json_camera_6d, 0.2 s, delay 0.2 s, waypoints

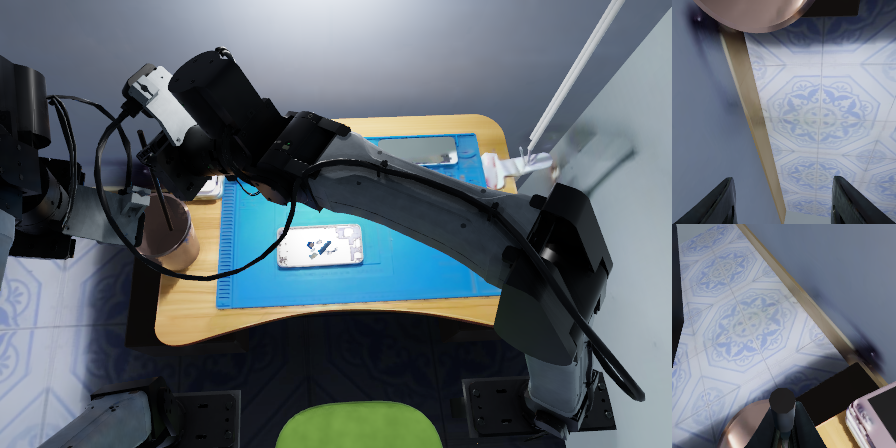R -231 -84 582, -85 -2 52, 37 -73 58, 6. L -329 -4 553, -36 16 92, -4 98 -18, 47. Camera 1003, 1 -38 -93
{"right": {"position": [-0.231, -0.084, 0.582], "rotation": [-0.371, -0.683, -0.629, 0.366, -0.731, 0.576], "gripper": 0.006}, "left": {"position": [-0.329, -0.004, 0.553], "rotation": [0.934, 0.103, 0.342, -0.041, 0.982, -0.183], "gripper": 0.047}}

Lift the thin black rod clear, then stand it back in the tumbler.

{"right": {"position": [-0.227, -0.074, 0.649], "rotation": [-0.409, -0.686, -0.602, 0.408, -0.728, 0.552], "gripper": 0.000}, "left": {"position": [-0.329, -0.004, 0.553], "rotation": [0.934, 0.104, 0.342, -0.042, 0.982, -0.182], "gripper": 0.048}}
